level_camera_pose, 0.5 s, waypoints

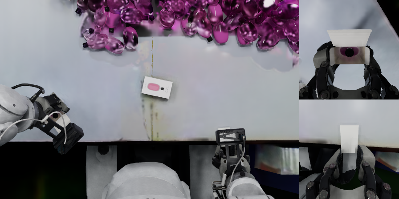R 209 851 -235, -3 93 37, 100 0 8, 31. L -267 798 -126, 13 98 -13, -70 -1 -72, 51. Camera 863, -1 99 -12, 100 1 0
R552713191497593537600500508031 L433699219513598487430499428051

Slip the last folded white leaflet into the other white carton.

R552713191496593537600500509028 L435701219499600499457499410048
